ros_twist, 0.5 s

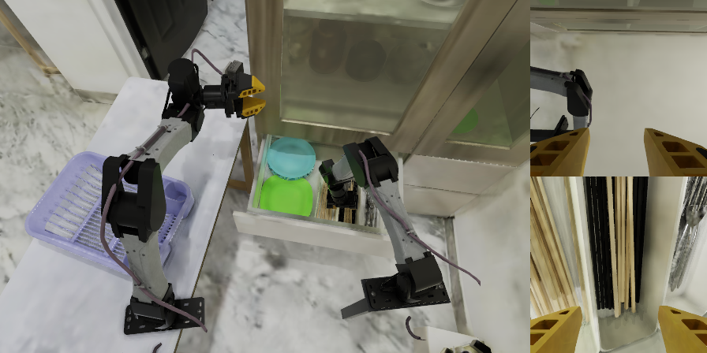R 361 -284 -285, -8 -32 -94, -27 -90 33, 59. L 440 20 291, -9 -100 0, 3 0 100, 42. Camera -87 43 860, 47 -2 -88, -9 -100 -2

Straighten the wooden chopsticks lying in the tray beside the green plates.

right_twist: {linear: {x: 0.069, y: -0.022, z: -0.035}, angular: {x: -0.03, y: 0.05, z: -0.02}}
right_gripper: {position: 0.059}
left_twist: {linear: {x: 0.000, y: 0.000, z: 0.000}, angular: {x: 0.00, y: 0.00, z: 0.00}}
left_gripper: {position: 0.042}
